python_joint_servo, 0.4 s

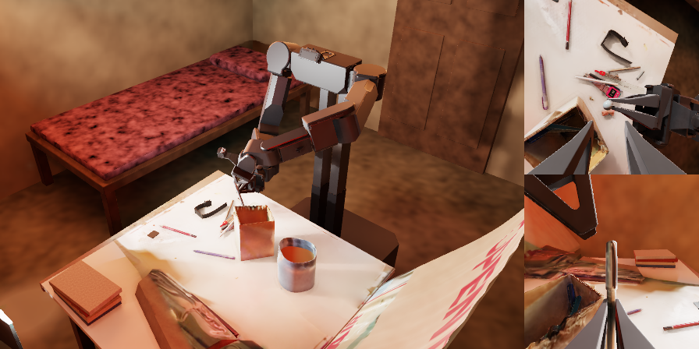R joints -20 0 46 -84 -12 -37 5, 523 29 196, 98 17 4, 17 -98 -5, 7. L joints 92 -22 -112 59 112 -36 -57, 545 54 273, -9 -48 -87, -89 -35 28, 31. Camera 1543 1059 1255, -61 -55 -56, -67 74 0
right.servo_j([-0.343, -0.009, 0.807, -1.464, -0.207, -0.642, 0.091])
right.gripper.move(0.007)
left.servo_j([1.614, -0.378, -1.948, 1.032, 1.955, -0.621, -0.992])
left.gripper.move(0.031)

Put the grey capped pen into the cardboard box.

right.gripper.move(0.000)
left.servo_j([1.578, -0.345, -1.954, 1.019, 1.924, -0.608, -0.950])
left.gripper.move(0.032)
